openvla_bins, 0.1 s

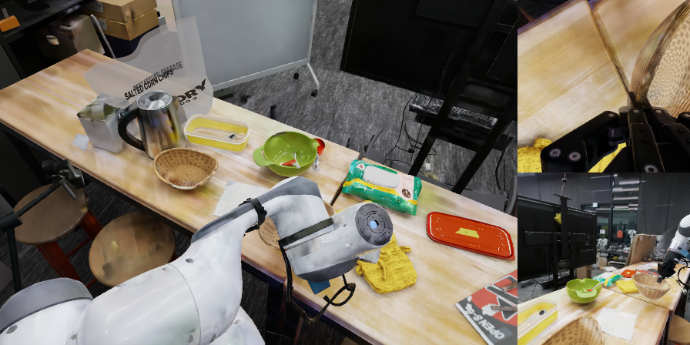R 143 187 852, -13 31 94, -46 -86 22, 4. Camera 860, 0 -69 -73

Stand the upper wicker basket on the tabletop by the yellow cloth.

133 134 129 128 128 128 1
